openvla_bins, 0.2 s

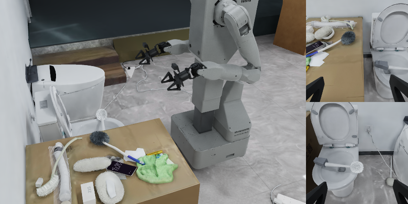R -106 -306 2189, -88 47 -8, -35 -53 77, 89. L 77 -100 1770, -88 46 -10, -36 -50 79, 89. Base. Head 0 44. Camera 1814, 0 -83 -56

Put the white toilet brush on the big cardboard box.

128 128 128 128 128 128 253 128 128 128 128 128 128 252 135 124 129 128 128
